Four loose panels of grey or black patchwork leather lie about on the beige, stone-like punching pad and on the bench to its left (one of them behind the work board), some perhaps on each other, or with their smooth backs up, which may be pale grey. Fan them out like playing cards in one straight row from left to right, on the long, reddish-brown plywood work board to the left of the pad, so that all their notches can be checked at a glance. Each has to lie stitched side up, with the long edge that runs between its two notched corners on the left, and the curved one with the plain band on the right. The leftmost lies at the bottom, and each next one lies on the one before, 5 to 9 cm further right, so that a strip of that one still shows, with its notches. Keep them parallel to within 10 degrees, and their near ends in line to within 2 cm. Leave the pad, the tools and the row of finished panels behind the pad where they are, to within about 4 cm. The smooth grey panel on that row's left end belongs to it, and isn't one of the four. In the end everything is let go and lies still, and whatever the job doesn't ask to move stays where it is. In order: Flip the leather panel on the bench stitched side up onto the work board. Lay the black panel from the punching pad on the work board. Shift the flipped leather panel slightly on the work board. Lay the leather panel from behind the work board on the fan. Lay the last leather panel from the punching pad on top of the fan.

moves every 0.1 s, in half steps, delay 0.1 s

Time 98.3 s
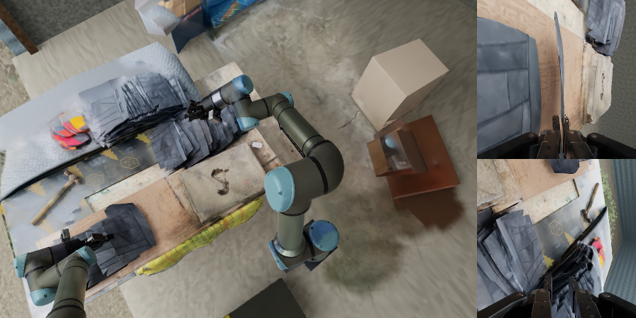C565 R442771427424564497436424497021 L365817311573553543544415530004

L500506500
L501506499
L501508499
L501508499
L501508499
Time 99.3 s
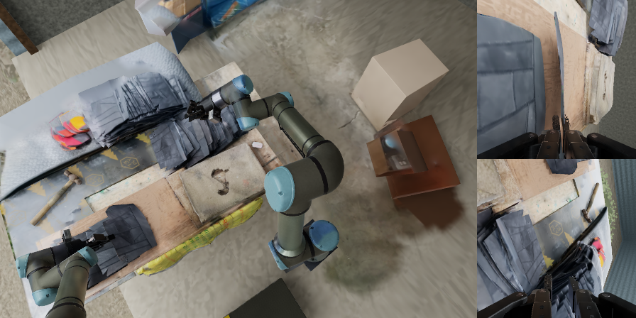C565 R442771427424564497436424497021 L365819311573553543544415530004

L500506500
hold
hold
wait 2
L500512497496500507517
L497522497489500515517
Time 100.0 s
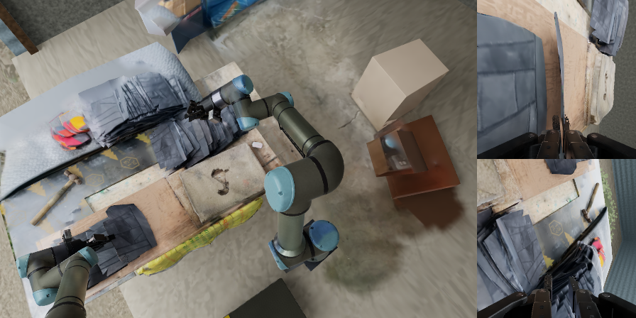C565 R442771427424564497436424497021 L365820311572554543544416530004

L493530493488502519516
L487524494489502517500
L483508489495502512500
L478492488
L483486492
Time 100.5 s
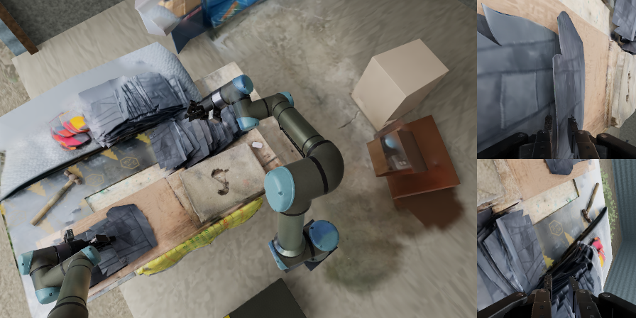C565 R442771427424564497436424497021 L363825309566564538554424536021

L481484491
L480482490
L474452487
L475428488
L486394495
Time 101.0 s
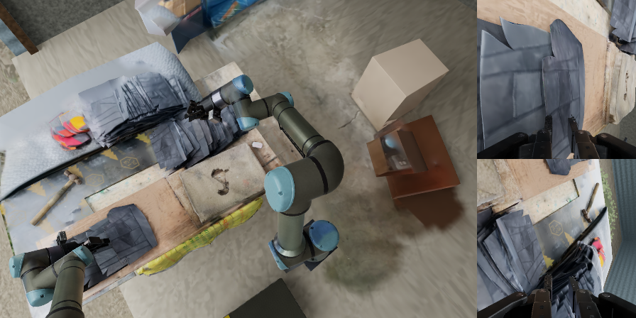C565 R442771427424564497436424497021 L358820307566565538554424536021

L493380499
L499414501
L499460501
hold
hold
